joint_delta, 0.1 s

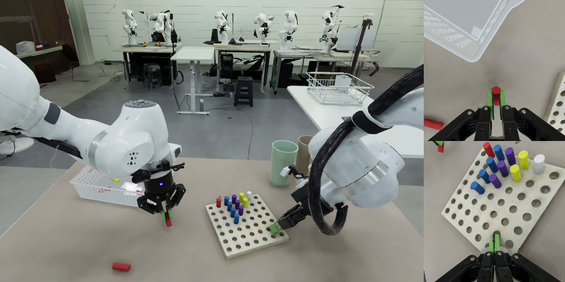R joints 68 -8 -48 -151 62 146 -84, 399 -169 31, 4 65 -76, 79 -49 -38, 0. L joints -39 -3 6 -141 -2 143 -57, 414 139 47, 6 -7 -100, 45 -89 9, 12. Camera -87 -11 565, 88 4 -48, 5 -100 1

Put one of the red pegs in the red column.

L496484457472694574366488
